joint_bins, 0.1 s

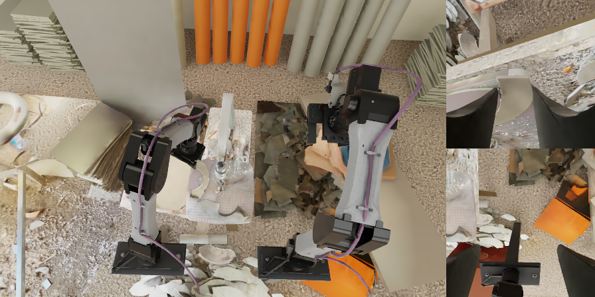R joints -11 86 109 -88 -6 -10, 274 -271 814, 43 2 -90, 0 -100 -2, 87. L joints -17 116 77 -51 -9 -82, 344 116 522, 6 15 -99, 91 -42 -1, 39. Camera -123 7 1436, 50 0 -86, 3 -100 1

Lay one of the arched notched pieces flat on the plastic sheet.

128 128 128 128 128 128 255 136 128 132 124 133 141 0
